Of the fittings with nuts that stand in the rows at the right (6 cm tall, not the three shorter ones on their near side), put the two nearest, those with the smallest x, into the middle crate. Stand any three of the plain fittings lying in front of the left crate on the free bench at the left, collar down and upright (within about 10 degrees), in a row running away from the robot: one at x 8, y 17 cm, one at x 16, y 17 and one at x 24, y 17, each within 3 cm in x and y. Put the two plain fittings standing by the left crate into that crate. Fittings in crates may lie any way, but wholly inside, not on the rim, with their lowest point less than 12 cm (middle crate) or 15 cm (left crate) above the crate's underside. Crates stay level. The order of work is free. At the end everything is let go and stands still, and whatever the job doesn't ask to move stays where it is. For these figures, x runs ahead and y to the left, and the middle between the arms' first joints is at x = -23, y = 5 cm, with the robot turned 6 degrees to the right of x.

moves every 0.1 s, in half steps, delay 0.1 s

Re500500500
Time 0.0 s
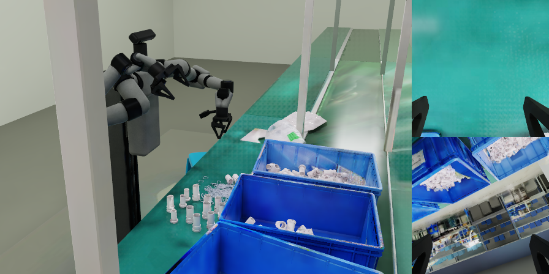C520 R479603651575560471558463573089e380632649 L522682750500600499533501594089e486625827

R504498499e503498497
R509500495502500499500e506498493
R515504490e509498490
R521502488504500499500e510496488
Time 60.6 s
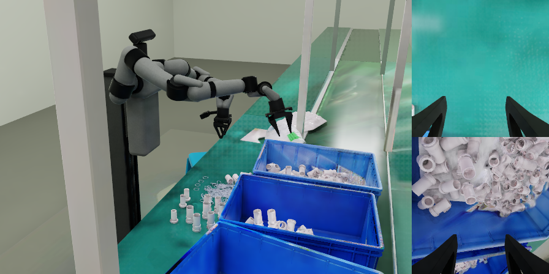C520 R580649661529592474596472506043e475601661 L521684745494600494522507597039e486626826

L513500467488468513494
L517502470488468513500
L505504462483468517500e504498494
L505508462485466516500e505494496
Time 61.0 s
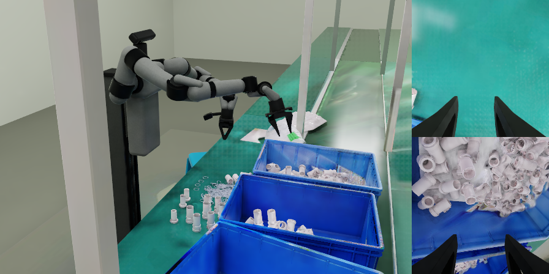C520 R580649661529592474596472506043e475601661 L524684739488598483499517598033e488626825

L509506467487466516500
L513502467486466514500
L507506463485468516500
L505508462486468518500
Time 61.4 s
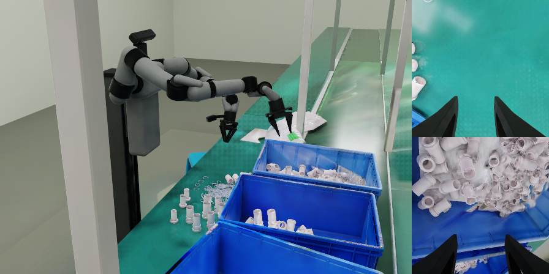C520 R580649661529592474596472506043e475601661 L526685732483594471474524594033e488627824

L506508464484466519500e500514494
L506508464483466517500e498510494
L507510467487468516500
L508508465487468516500
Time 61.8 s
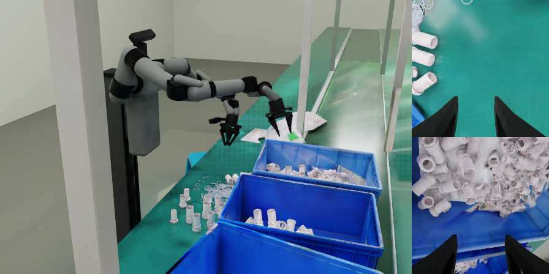C520 R580649661529592474596472506043e475601661 L528686726482589458451529582033e487631823

L506512464486466518500
L504514464484466519500
L504514464484466519500
L504514464486466518500e494524489
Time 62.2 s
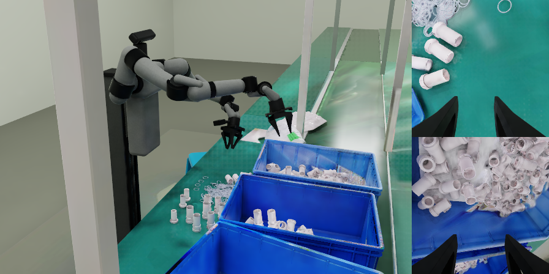C520 R580649661529592474596472506043e475601661 L530689719484582445430530565033e486637821

L504516466485468516500e496522489
L506514466485468516500
L511514466485466516500
L504518466486466518500
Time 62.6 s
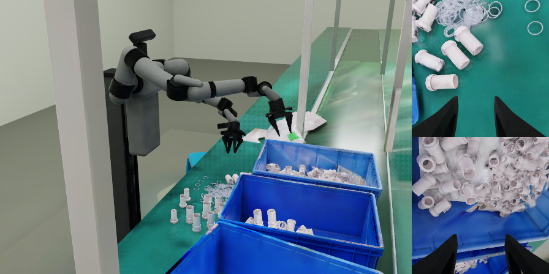C520 R580649661529592474596472506043e475601661 L531691712490574434414527544033e484643818

L503520469486466518500
L505518468486466518500
L505520468486468518500
L506522470485468516500e481536477
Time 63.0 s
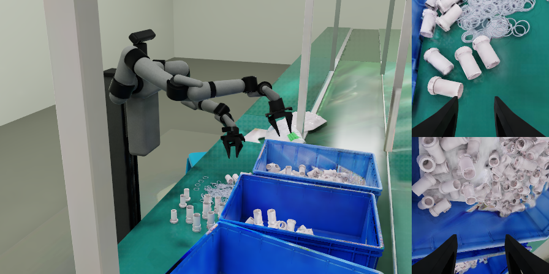C520 R580649661529592474596472506043e475601661 L533695706498567426404520520033e480651814

L504524471485466516500e478536476
L503524473486468518500
L497516482490480512500
L499516485492482512500
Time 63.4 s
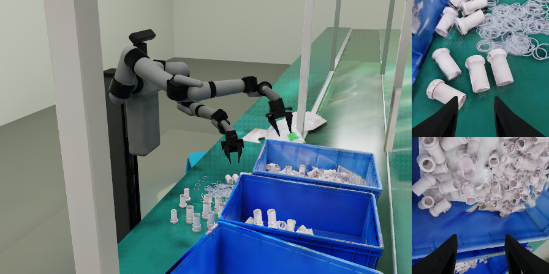C520 R580649661529592474596472506043e475601661 L533699701507560420401511499033e476657810

L503516486493480511500
L503514484491480510500
L501512491492486507500
L500512496496490506500
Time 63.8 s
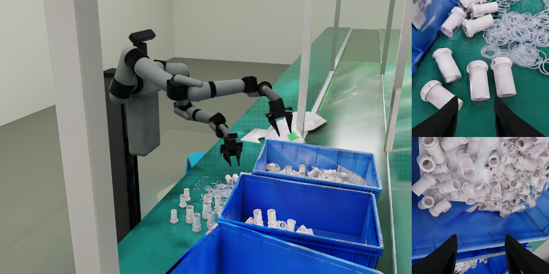C520 R580649661529592474596472506043e475601661 L534701699513557419401505488033e472662807

L503510497498492505500
L502510493496492506500
L502512493496490506500
L502512495496490506500
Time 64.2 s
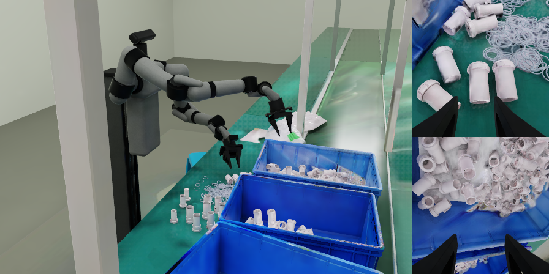C520 R580649661529592474596472506043e475601661 L534702698516556418402503482033e471664805

L503508497498492505500e499502496
L502506499e502498499
L500504500
hold
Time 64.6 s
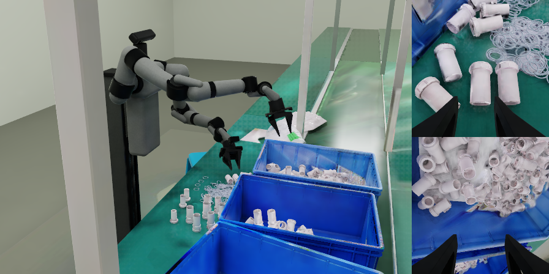C520 R580649661529592474596472506043e475601661 L535703698518555418402501479033e470665804

hold
L496508491
L496514482498502501500
L499520479
L504518482
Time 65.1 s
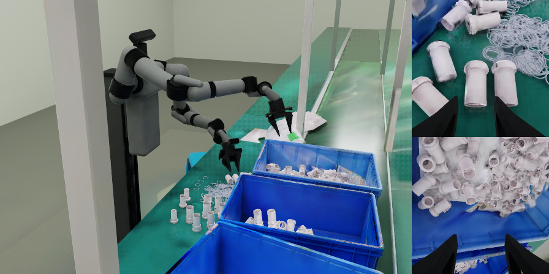C520 R580649661529592474596472506043e475601661 L534707696517555418402499479033e470665802

L504516483
L504508488
L503506492
L503506492
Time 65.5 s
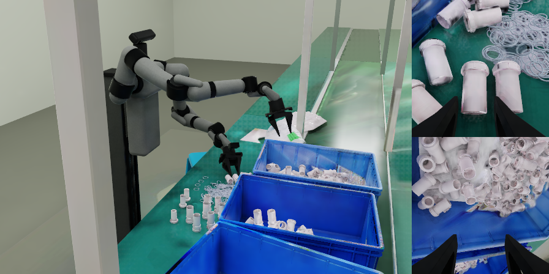C520 R580649661529592474596472506043e475601661 L534709694517555418402499479033e470666800

L503508490
L503508492
L502506493
L502506493
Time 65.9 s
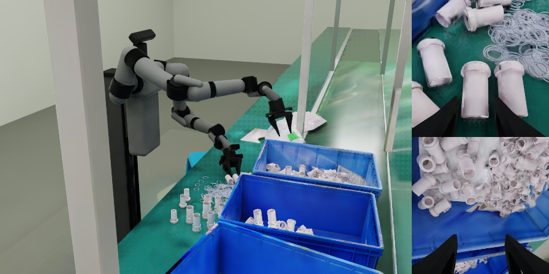C520 R580649661529592474596472506043e475601661 L535711693517555418402499479033e470667798

L502506493
L502502493
L503500497
L501498497499502498480
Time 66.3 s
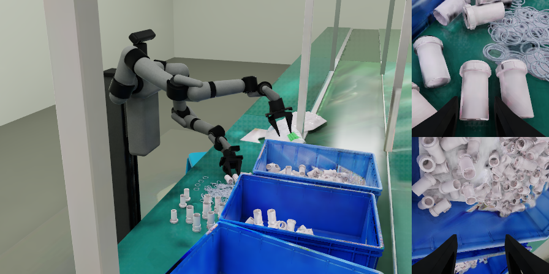C520 R580649661529592474596472506043e475601661 L535712692517555418402499479033e470667798

L501498497499502498480
L502498499502502499490
L502498499502502499491
L501498497500502500491
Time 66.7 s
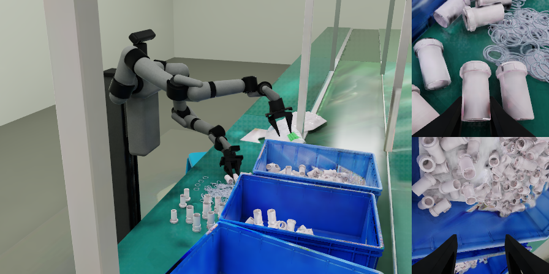C520 R580649661529592474596472506043e475601661 L535712692517555418402500480024e471667797

L497500499
L500502500
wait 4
L501486504508500499490
L501472504516502498490
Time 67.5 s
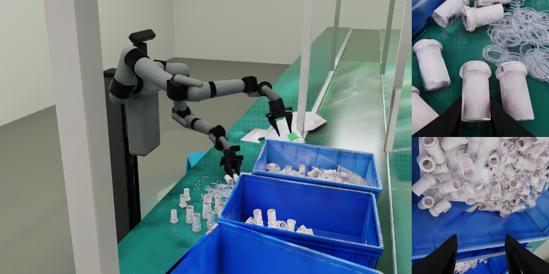C520 R580649661529592474596472506043e475601661 L535712692516556419402499480024e473666797

L505454509526506496490
L513450518535508495490
L519450527539510496490
L519450529537510497490
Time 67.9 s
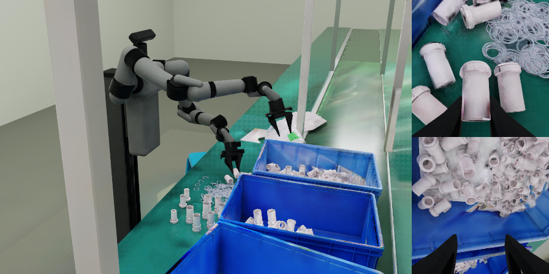C520 R580649661529592474596472506043e475601661 L535704695512573433401503486024e482660798

L522456535537508497490
L522458536537508497490
L522464541537510497490
L528466545538508494490
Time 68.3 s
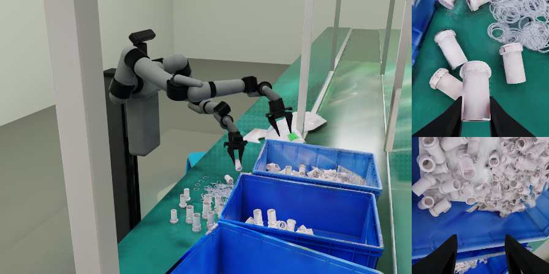C520 R580649661529592474596472506043e475601661 L538696701508588452400506494024e495647796

L531476553539506496490
L529476549537508497490
L532478552539508496490
L533480554539506496490
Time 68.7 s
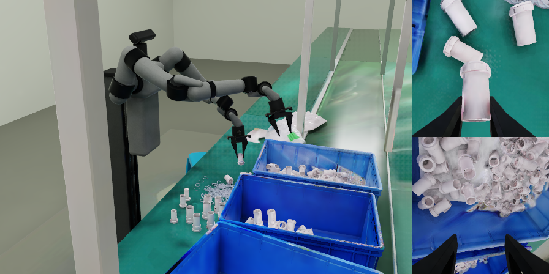C520 R580649661529592474596472506043e475601661 L542694710506597477400507502024e504631793

L534484551539506496490
L530486546537508497490
L527492543535508497490
L530496544535508495490
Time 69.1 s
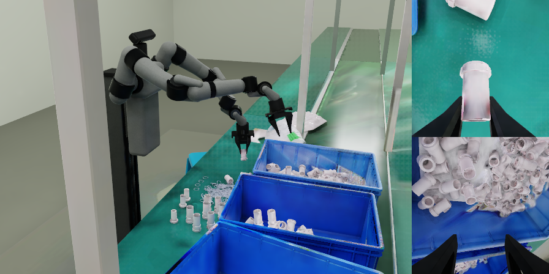C520 R580649661529592474596472506043e475601661 L547693721507600504401506509024e509617787

L527506543537508497490
L523510538537510497490
L523516532535510497490
L519520527533510498490
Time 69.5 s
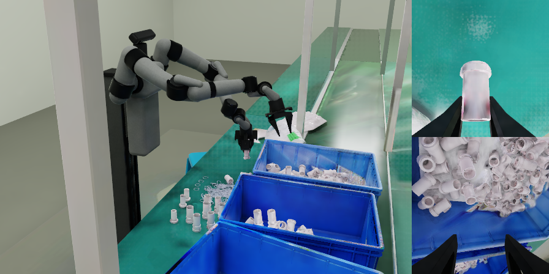C520 R580649661529592474596472506043e475601661 L551696731509595530401504516024e511610778

L511512513521506499490
L507514506517506500490
L509516507519506499490
L507522512519506499490
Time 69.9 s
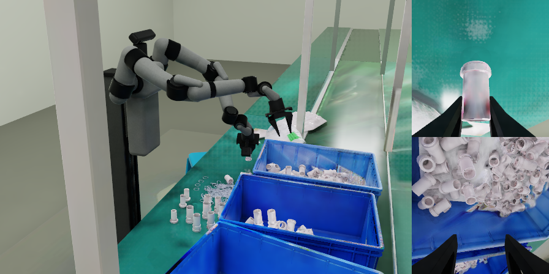C520 R580649661529592474596472506043e475601661 L554700735511589545402502520024e511609770

L501518504515504499490
L501516502511502500490
L496516501509502501490
L496514501507504502490
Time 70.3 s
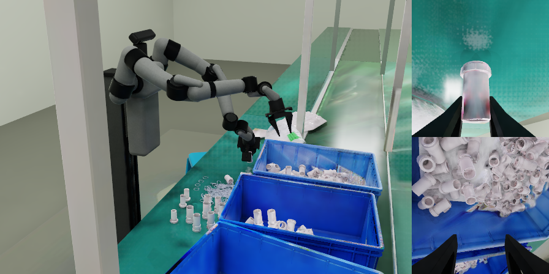C520 R580649661529592474596472506043e475601661 L555702736513585552403501522024e510611764

L496514501507502502490
L499514503506502500490
L498514501506502500490
L496512501
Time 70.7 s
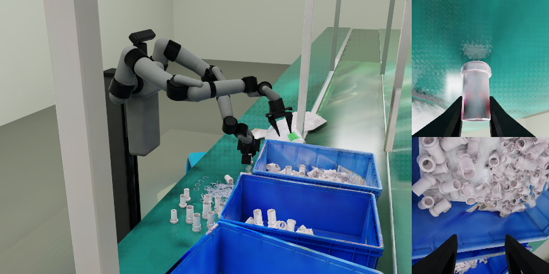C520 R580649661529592474596472506043e475601661 L555704736513582555403500524024e509612761

L496508501
L498504501
L498504501
L498504501
hold
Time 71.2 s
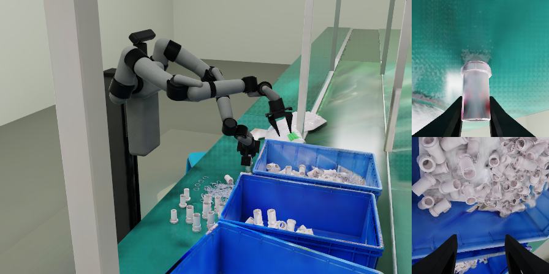C520 R580649661529592474596472506043e475601661 L554705736513582556403500524024e509613760

hold
hold
hold
L500500500502500499521
L500500500503500501521
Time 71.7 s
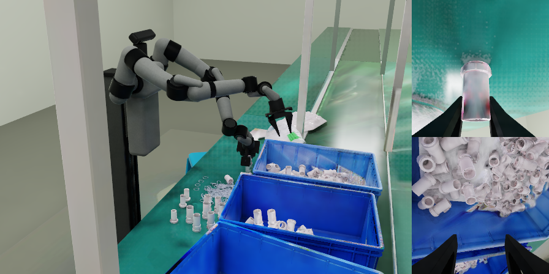C520 R580649661529592474596472506043e475601661 L554706736513582556403500524027e509613760

L500500500501500502516
hold
hold
hold
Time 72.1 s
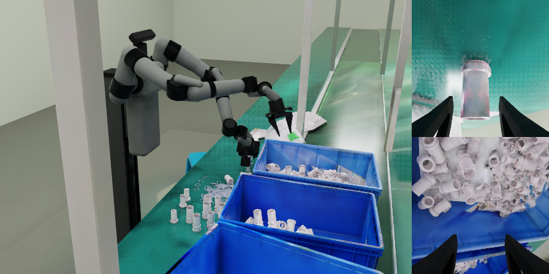C520 R580649661529592474596472506043e475601661 L554706736513582556403499524042e509612762

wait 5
L497486499491498499500
L496472495483496500500
L493458494472492500500
L495452493465488498500
L485458489463488499500
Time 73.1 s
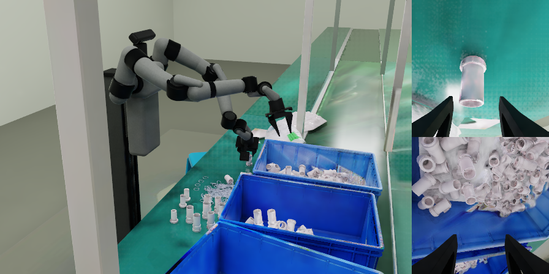C520 R580649661529592474596472506043e475601661 L552699732511591541402502522042e510610770

L478466487464488501500
L469476480465490503500
L464484479465490505500
L464488477465490505500
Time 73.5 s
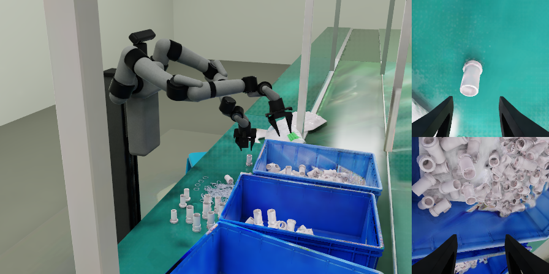C520 R580649661529592474596472506043e475601661 L548691726510598516401508515042e510611784

L463492475463488505500
L460498474463488505500
L458504473465490505500
L456510469465490505500
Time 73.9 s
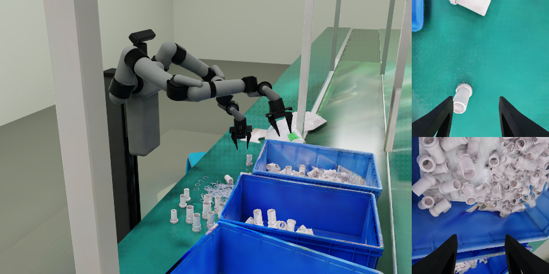C520 R580649661529592474596472506043e475601661 L542688718510599490401510507042e507621795

L458512467465490505500
L458516467463492505500
L457522465464492507500e457574527
L461526464464492507500e453570522
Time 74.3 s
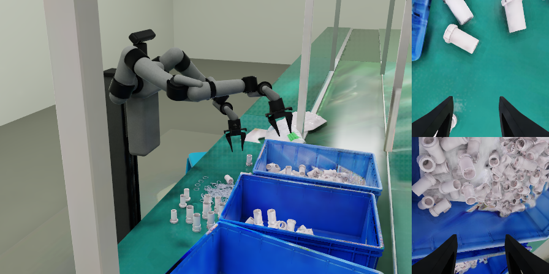C520 R580649661529592474596472506043e475601661 L536689711510593465401510498042e499636801

L464524462463492505500
L466524461463492503500
L462530461463492505500
L466532460463492505500
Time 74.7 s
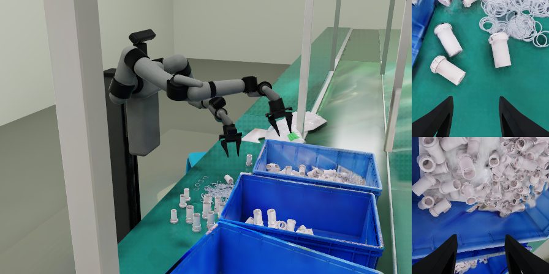C520 R580649661529592474596472506043e475601661 L531693703513581443401508490042e489649804

L469528458463492505500
L479518474476494505500
L487520482481496505500e476514505
L495518481479496501500e482510504
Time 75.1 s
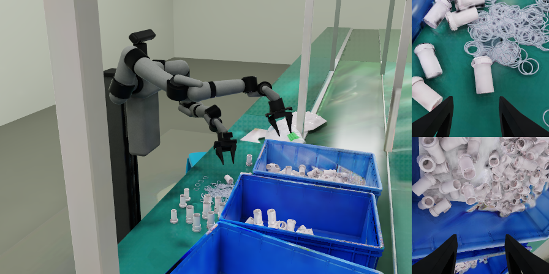C520 R580649661529592474596472506043e475601661 L527697696513568428401504486042e479658805

L496522484481494501500
L491526493487494505500
L495520493489496504500
L501512491490498502500
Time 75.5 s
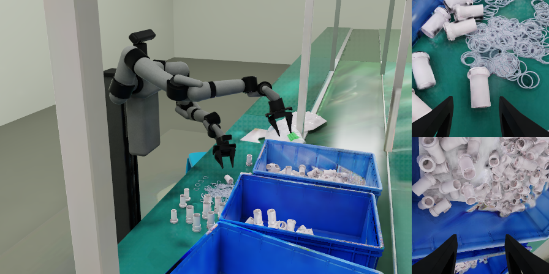C520 R580649661529592474596472506043e475601661 L526700694515560422401502483042e475660805

L501510491493498503500
L500512494494498502500
L502510493494498500500e499500498
L500512496494498502500e500500500
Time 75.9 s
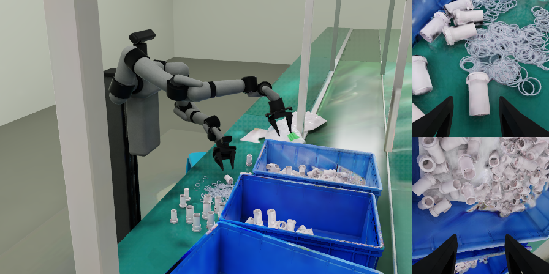C520 R580649661529592474596472506043e475601661 L527702692516556419402502482042e474662805

L499512496494498502500
L499504496
L497504499
hold
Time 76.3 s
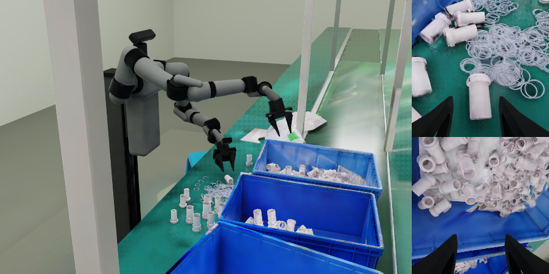C520 R580649661529592474596472506043e475601661 L527703692516554418402501482042e473662804

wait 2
L499516492501494502500
L499528485501490504500
L494530483501492504500
L496518491
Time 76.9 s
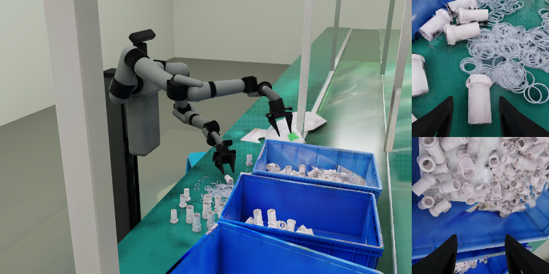C520 R580649661529592474596472506043e475601661 L526706689519555418403499477042e472664802

L500514494
L502514493500498500500
L500516494
L499510492
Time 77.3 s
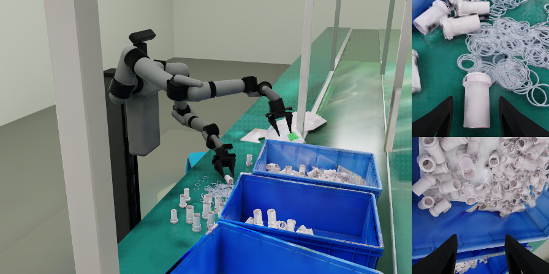C520 R580649661529592474596472506043e475601661 L527709688520555419403499475042e471665800

L500510494502498499500
L500510494
L500508494
L499512496
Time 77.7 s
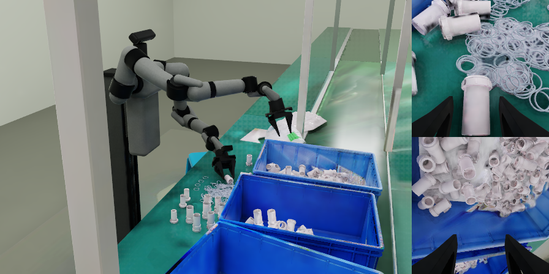C520 R580649661529592474596472506043e475601661 L527711687521555419403499475042e471666798

L499508496
L499502496
hold
L499500498499500498471
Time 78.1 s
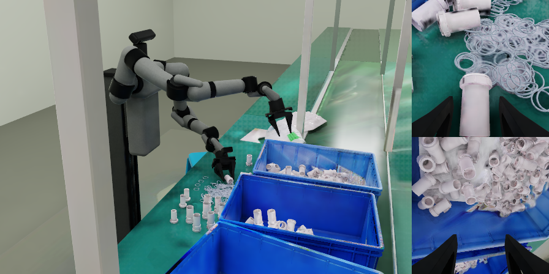C520 R580649661529592474596472506043e475601661 L527712687521555419403499474042e471666798

L499500498499500498471
L500502500500500500483
L498502501500500500491
L498502501500500500491
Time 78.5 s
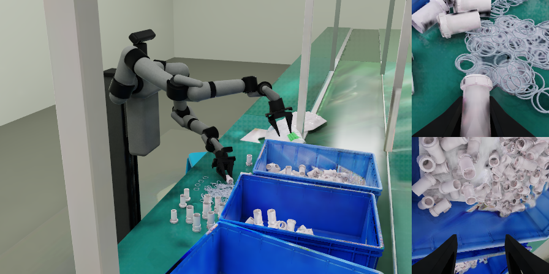C520 R580649661529592474596472506043e475601661 L527712687521555419403500474023e472666798

L500502500500500500491
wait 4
L500486504510502498490
L500470506518506497490
L502454516530512495490
L514442525535514491490
L516440532537514490490
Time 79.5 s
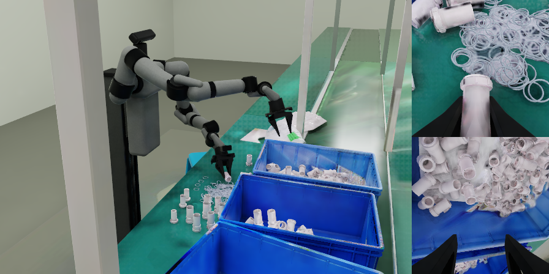C520 R580649661529592474596472506043e475601661 L526707690517569430402504480023e478661798

L516446537536514493490
L514456544538514492490
L515456546537516490490
L516460547537516490490
